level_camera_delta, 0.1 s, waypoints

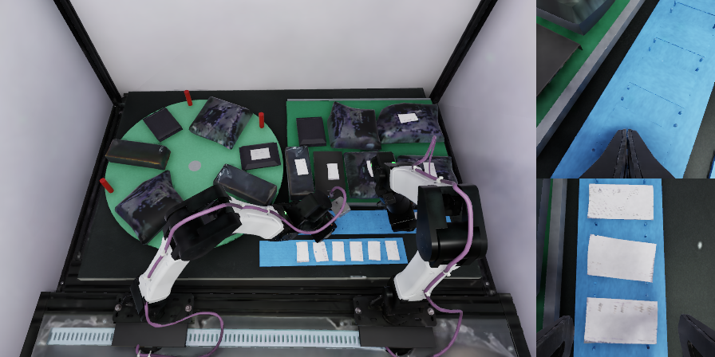R 377 926 412, 52 85 -3, 1 -5 -100, 67. L 168 949 414, 64 69 33, 46 0 -89, 0. Camera 965, -2 86 51, 100 2 0

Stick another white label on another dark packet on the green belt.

R502509504504501495499 L494510497498499505500
